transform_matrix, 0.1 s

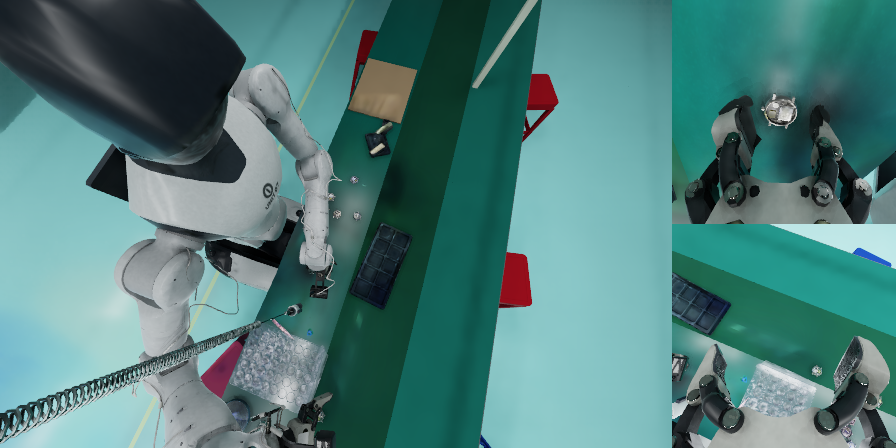R 457 -447 361, 75 29 -60, 38 -92 3, 120. L 263 -107 17, 4 -17 -98, -97 -26 0, 58. Camera 361 -156 1010, -10 27 -96, 94 34 -1
right matrix: 0.546 0.381 0.746 0.457 0.252 -0.924 0.287 -0.447 0.799 0.032 -0.600 0.361; gripper: 0.120
left matrix: 0.257 -0.965 0.042 0.263 -0.950 -0.261 -0.171 -0.107 0.176 0.005 -0.984 0.017; gripper: 0.058

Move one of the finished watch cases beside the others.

left matrix: 0.260 -0.965 0.044 0.264 -0.950 -0.263 -0.166 -0.104 0.172 0.001 -0.985 0.015; gripper: 0.060
